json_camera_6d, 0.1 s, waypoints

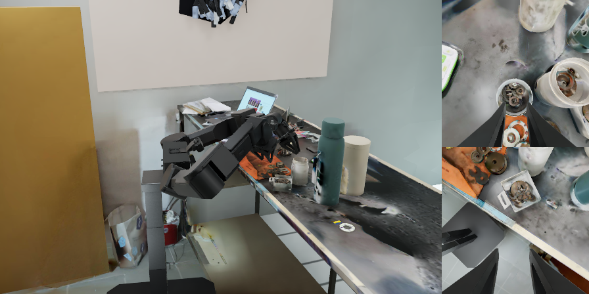R 176 45 1604, 26 73 63, 79 21 -57, 36. L 336 17 1834, 59 81 -3, -45 29 -84, 24. Base. Camera 756, 0 -94 -34
{"right": {"position": [0.176, 0.045, 1.604], "rotation": [0.553, -0.649, 0.523, 0.791, 0.213, -0.573], "gripper": 0.036}, "left": {"position": [0.336, 0.017, 1.834], "rotation": [0.673, -0.509, -0.537, -0.450, 0.293, -0.843], "gripper": 0.024}, "base": [0.000, 0.000, 0.000]}

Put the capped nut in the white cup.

{"right": {"position": [0.176, 0.044, 1.604], "rotation": [0.554, -0.650, 0.520, 0.790, 0.213, -0.575], "gripper": 0.036}, "left": {"position": [0.311, -0.006, 1.836], "rotation": [0.652, -0.518, -0.553, -0.459, 0.311, -0.832], "gripper": 0.024}, "base": [0.000, 0.000, 0.000]}
